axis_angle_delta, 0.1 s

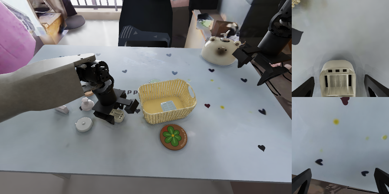R 527 -294 162, 0 0 -100, 96 28 0, 89. L 449 173 24, -5 -14 -99, -92 39 -1, 69. Base. Head 0 51. Camera 159 62 492, 63 0 -78, 0 -100 0

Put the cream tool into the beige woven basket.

right position: 0.0 0.0 0.0; rotation: 0.64 -0.17 -0.75 0.1
left position: -0.2 0.1 -0.5; rotation: 0.40 0.91 -0.02 0.4; gripper: 7.0
base: 0.0 0.0 0.0
